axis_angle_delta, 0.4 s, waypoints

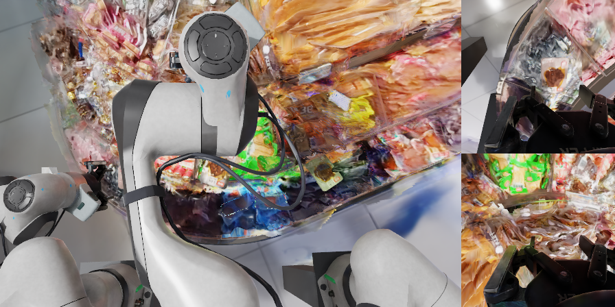R 452 38 1225, 46 7 -88, 3 100 9, 79. L 302 366 814, 25 -23 -94, 97 0 26, 78. Camera 78 9 1852, 28 -1 -96, -4 -100 0

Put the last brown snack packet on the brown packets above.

right position: -11.2 -1.3 -12.5; rotation: 0.49 0.77 -0.42 11.1; gripper: 8.8
left position: 0.0 0.0 0.0; rotation: 0.70 -0.13 -0.71 0.1; gripper: 7.8
